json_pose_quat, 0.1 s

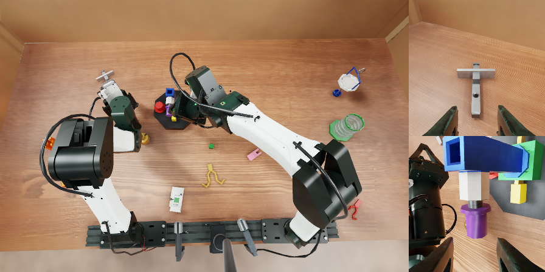R 356 111 153, 24 67 -70, -4 -71 -70, 35. L 471 347 81, 83 50 -24, 52 -85 2, 33. Camera 61 25 785, 32 0 -95, -2 -100 -1
{"right": {"position": [0.356, 0.111, 0.153], "rotation": [0.373, -0.920, 0.065, -0.107], "gripper": 0.035}, "left": {"position": [0.471, 0.347, 0.081], "rotation": [0.162, -0.756, -0.218, -0.596], "gripper": 0.033}}

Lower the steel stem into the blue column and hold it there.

{"right": {"rotation": [0.372, -0.920, 0.065, -0.107], "gripper": 0.036}, "left": {"position": [0.460, 0.345, 0.067], "rotation": [0.169, -0.767, -0.219, -0.580]}}
